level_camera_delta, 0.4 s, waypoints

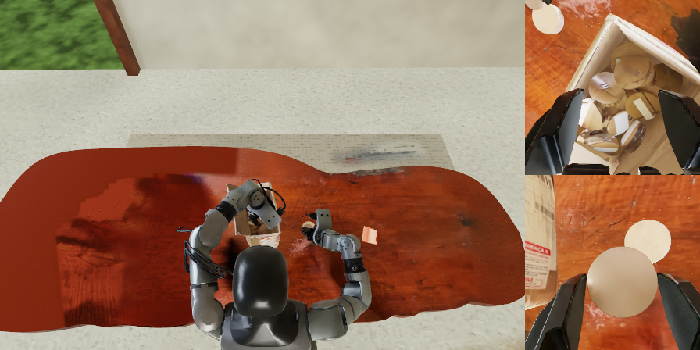R 153 1025 460, -27 78 57, 95 31 3, 49. L -5 935 463, 24 97 -5, -78 16 -61, 56. Camera 1117, -1 82 57, 100 2 0

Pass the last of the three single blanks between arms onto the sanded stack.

R507504503499502484494 L491505503504502508499
